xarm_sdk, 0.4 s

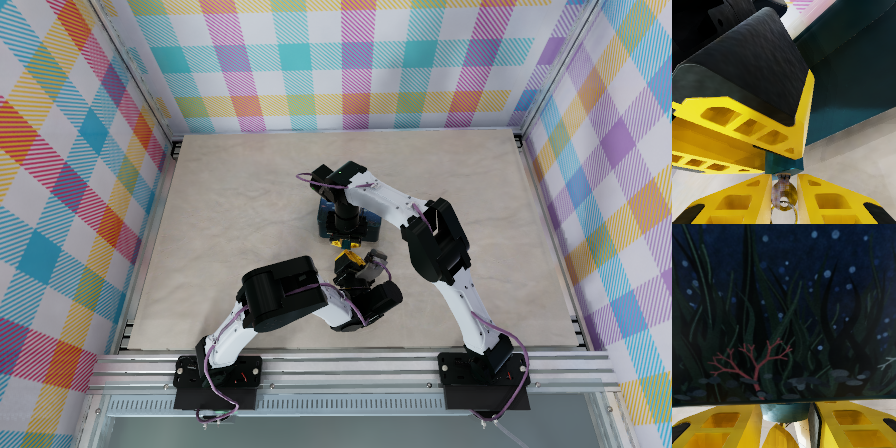R 309 2 65, -12 1 -99, -14 -99 1, 24. L 280 0 55, 97 20 -14, 5 -72 -69, 13. Camera -165 9 966, 51 2 -86, -1 -100 -3
right.set_servo_cartesian([309.0, 2.1, 65.4, 179.7, 6.8, -8.2])
right.set_gripper_position(216)
left.set_servo_cartesian([280.1, -0.5, 54.7, -101.4, -45.4, -70.1])
left.set_gripper_position(114)

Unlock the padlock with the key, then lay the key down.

right.set_servo_cartesian([304.9, 2.0, 63.5, 179.7, 8.0, -7.9])
right.set_gripper_position(69)
left.set_servo_cartesian([275.7, 3.8, 57.9, -123.6, -59.0, -56.8])
left.set_gripper_position(0)
